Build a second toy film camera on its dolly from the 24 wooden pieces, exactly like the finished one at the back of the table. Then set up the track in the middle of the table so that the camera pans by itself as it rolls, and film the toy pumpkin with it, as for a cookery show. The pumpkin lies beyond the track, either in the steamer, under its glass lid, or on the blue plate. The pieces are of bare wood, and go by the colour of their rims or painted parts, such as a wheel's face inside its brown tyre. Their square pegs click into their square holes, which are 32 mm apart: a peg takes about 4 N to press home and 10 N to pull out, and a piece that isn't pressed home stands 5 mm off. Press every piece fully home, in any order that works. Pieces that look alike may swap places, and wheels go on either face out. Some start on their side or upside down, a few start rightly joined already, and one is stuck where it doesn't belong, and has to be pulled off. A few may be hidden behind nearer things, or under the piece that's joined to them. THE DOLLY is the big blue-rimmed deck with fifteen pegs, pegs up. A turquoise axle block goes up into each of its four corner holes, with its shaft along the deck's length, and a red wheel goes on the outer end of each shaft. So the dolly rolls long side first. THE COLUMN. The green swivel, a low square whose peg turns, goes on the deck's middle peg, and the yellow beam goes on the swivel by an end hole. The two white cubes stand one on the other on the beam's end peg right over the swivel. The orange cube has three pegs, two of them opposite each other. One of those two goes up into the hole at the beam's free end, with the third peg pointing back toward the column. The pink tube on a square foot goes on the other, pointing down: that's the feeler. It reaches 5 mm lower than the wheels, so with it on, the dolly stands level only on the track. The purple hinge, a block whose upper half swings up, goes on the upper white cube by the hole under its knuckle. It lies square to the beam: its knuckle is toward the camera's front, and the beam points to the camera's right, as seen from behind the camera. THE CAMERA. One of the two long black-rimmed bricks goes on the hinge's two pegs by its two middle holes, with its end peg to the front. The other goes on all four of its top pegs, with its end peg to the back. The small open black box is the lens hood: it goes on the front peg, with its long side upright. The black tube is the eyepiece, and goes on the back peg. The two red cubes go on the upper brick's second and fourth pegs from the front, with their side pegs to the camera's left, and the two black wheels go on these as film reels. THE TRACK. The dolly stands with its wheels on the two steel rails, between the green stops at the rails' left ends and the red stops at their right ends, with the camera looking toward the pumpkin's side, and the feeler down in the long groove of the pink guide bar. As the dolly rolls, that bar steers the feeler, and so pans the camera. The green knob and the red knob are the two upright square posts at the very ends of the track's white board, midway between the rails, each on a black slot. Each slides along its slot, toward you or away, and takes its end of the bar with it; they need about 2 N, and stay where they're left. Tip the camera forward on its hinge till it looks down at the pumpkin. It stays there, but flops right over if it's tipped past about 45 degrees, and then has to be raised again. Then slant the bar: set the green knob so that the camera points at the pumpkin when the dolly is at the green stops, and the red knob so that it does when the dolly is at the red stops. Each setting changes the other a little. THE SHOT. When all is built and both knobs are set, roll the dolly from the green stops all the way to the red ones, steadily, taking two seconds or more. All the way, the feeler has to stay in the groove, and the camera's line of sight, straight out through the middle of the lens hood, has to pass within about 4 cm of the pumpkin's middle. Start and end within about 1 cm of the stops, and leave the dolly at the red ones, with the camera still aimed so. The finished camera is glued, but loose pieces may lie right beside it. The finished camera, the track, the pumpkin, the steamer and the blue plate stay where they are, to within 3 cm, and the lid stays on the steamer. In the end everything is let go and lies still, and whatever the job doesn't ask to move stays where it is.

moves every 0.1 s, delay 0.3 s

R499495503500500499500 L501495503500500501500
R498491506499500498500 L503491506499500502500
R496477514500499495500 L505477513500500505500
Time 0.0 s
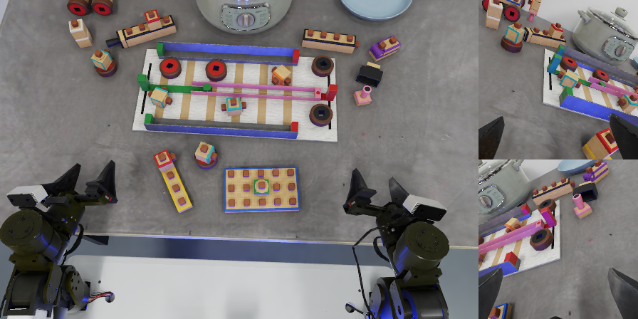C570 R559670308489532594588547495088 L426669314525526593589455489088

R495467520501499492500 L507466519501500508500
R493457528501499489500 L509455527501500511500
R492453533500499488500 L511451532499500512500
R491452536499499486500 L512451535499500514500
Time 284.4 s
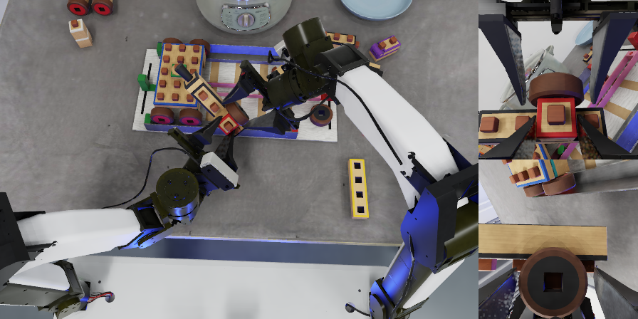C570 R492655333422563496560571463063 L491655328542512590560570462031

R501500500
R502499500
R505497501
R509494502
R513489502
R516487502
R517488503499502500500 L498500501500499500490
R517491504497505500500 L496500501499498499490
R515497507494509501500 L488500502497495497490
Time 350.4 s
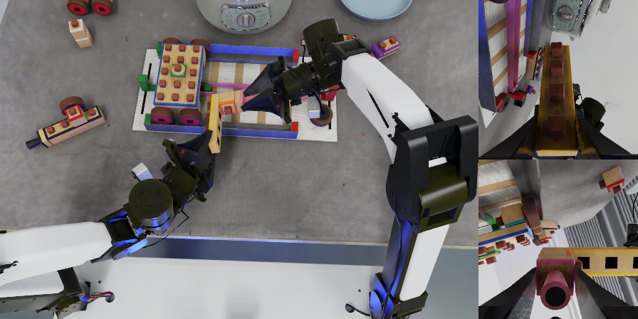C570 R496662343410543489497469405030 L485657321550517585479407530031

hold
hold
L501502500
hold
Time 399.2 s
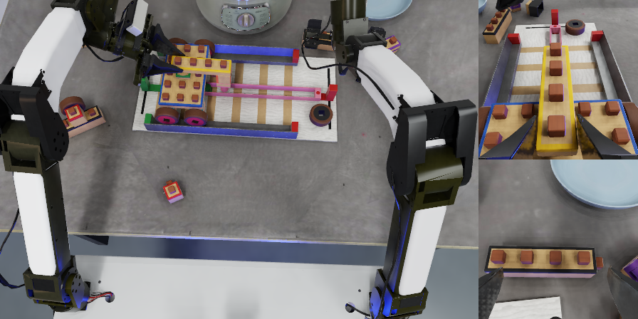C570 R554678396512571569599500483087 L467667369586550493492500400031

L498505499
L498506500
L498506501
L497505502
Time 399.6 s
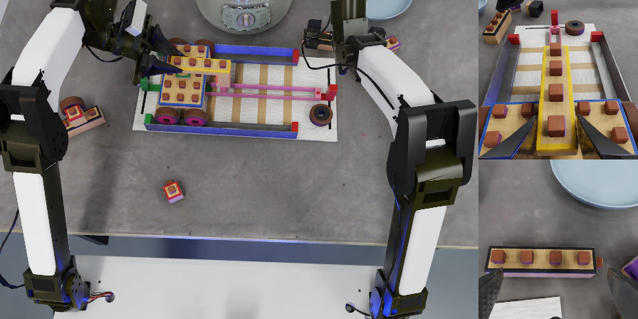C570 R554678396512571569599500483087 L467667369586550493491500400031

L497505502
L498505500
L498505499
L498506498
L498506498
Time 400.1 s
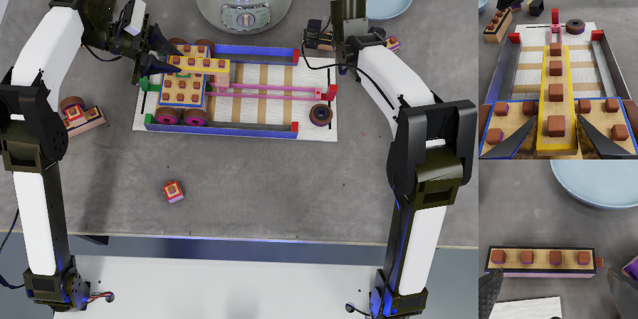C570 R554678396512571569599500483087 L466667369586550493492500400031

L498506499
L497506501
L497505502
L497505502
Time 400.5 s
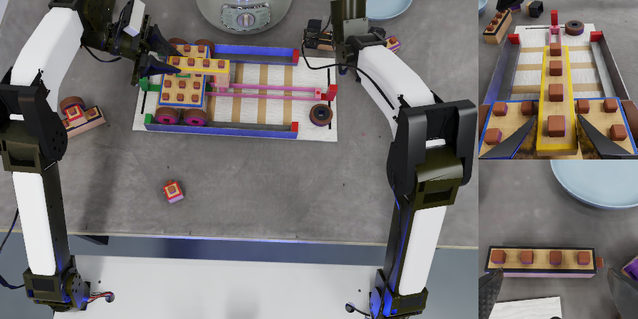C570 R554678396512571569599500483087 L466667369587549493491500400031

L498505501
L499505499
L498505498
L498506499
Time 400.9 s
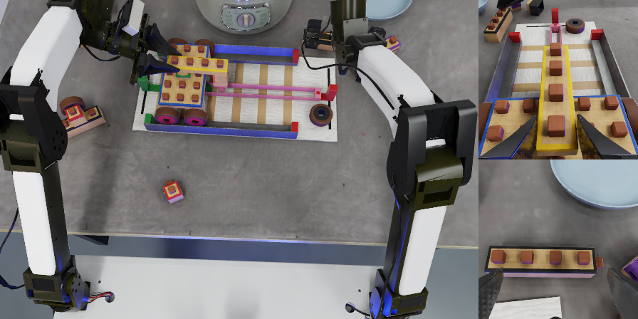C570 R554678396512571569599500483087 L465667369586550493492501400031

L498506499
L498506500
L497506501
L497506501
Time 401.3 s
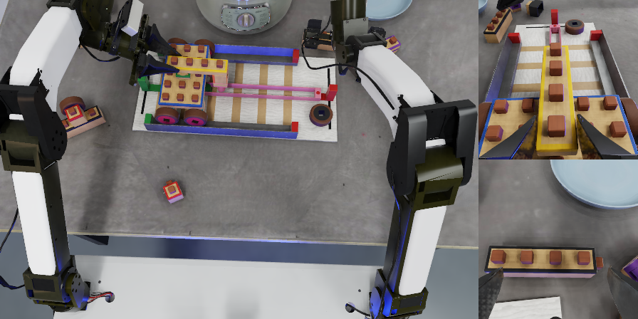C570 R554678396512571569599500483087 L465667369587549493491500400031

L497505501
L498505500
L498506499
L498506499
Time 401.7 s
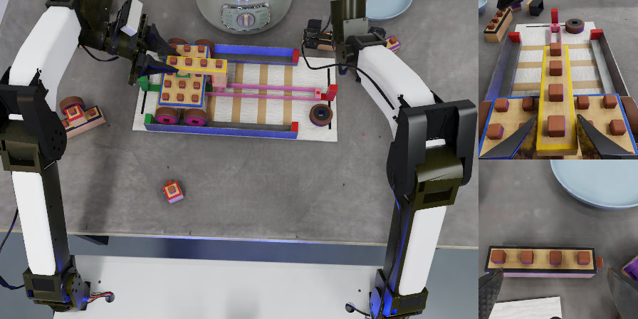C570 R554678396512571569599500483087 L464667369586550493492501400031

L497506499
L498505500
L498506500
L500506500
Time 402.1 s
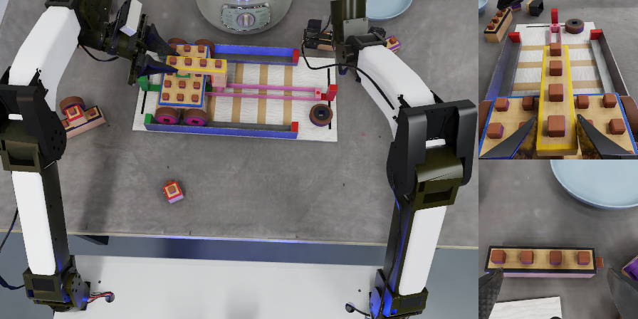C570 R554678396512571569599500483087 L464667369587550493491501400031

L501506500
L502506500
L502506500
L501506500
L501506500
L500506500
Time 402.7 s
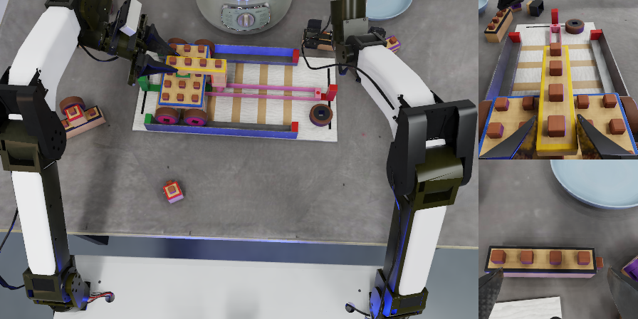C570 R554678396512571569599500483087 L464667369587549493492500400031

L500506499
L500506500
L500506500
L500506499
L500506500
L500506500
L500506499
L500506499
L500506500
L500506500
L500506499
L500506500
L500506500
L500506499
L500506500
L500506500
L500506500
L500506500
L500506500
L500505500
L500505500
L499505500
L499505500
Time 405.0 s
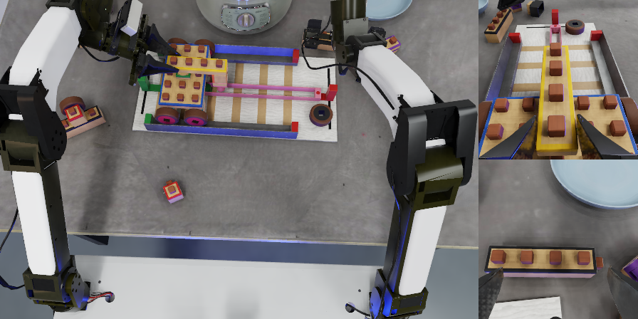C570 R554678396512571569599500483087 L465667369587549493492500400031

L499505500
L500505500
L502505500
L503504500
L504504500
L503504500
L503504500
L503504499
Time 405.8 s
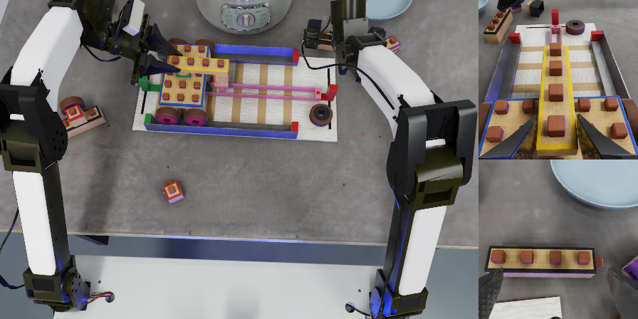C570 R554678396512571569599500483087 L466667369587550493492500400031

L503504499
L501504499
L500504499
L499504500
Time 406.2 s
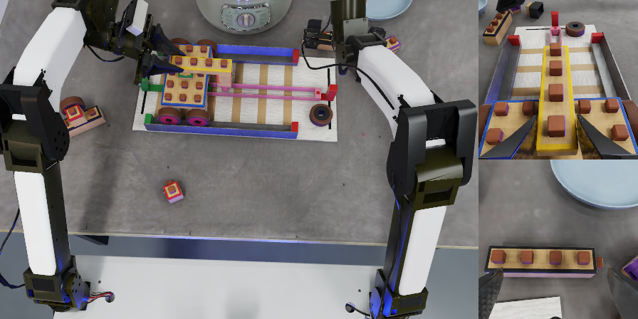C570 R554678396512571569599500483087 L467667369587549493492500400031

L499504500
L499504501
L500504501
L500504500
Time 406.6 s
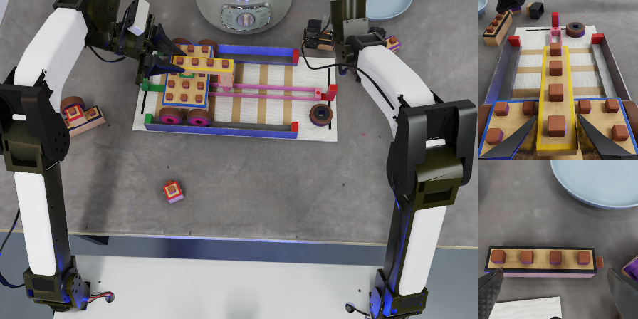C570 R554678396512571569599500483087 L468667369587549493492500400031

L500504499
L500504498
L500504498
L500504499
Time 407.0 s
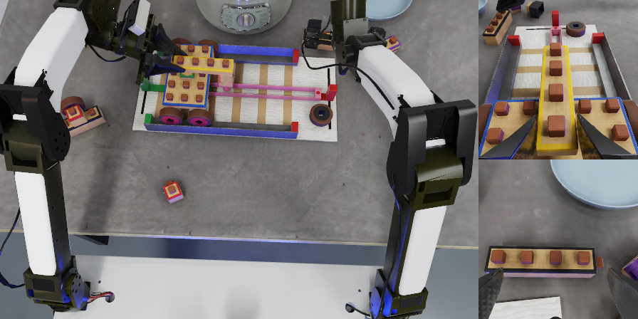C570 R554678396512571569599500483087 L468667369587550493492500400031

L500504500
L500504501
L500504501
L500504500
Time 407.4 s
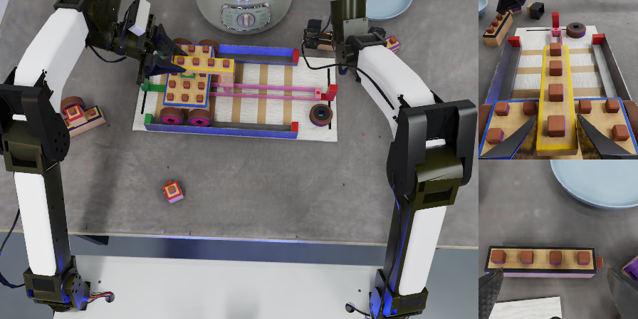C570 R554678396512571569599500483087 L468667369587549493492500400031

L500504499
L500504498
L500504498
L500504499
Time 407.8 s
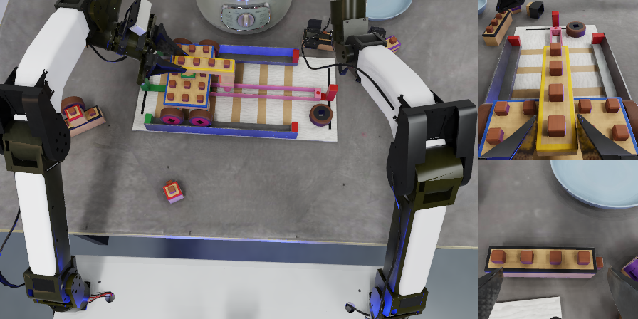C570 R554678396512571569599500483087 L469667369586550493492500400031

L500504500
L500504501
L500504501
L500504500
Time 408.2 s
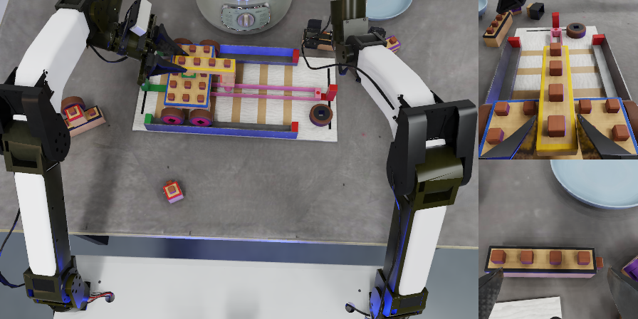C570 R554678396512571569599500483087 L469667369587549493492500400031

L499504499
L500504498
L500504498
L499504499
